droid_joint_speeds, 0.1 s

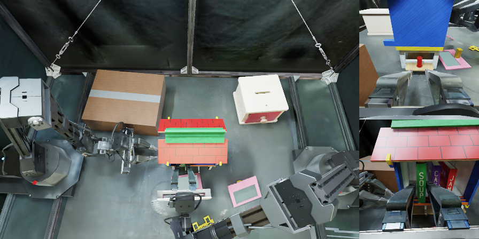R joints 24 50 -14 -79 108 128, 6 12 128, 100 7 2, 7 -100 0, 16. L joints 19 22 71 16 -76 0, 58 115 44, 3 -96 -29, -100 -4 2, 22. Camera -154 8 792, 42 3 -91, 3 -100 -1

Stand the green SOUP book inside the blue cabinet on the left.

[-0.05, 0.00, 0.02, 0.01, -0.01, 0.03, 1.00, 0.00, 0.00, 0.00, 0.00, 0.00, 0.00, 0.62]
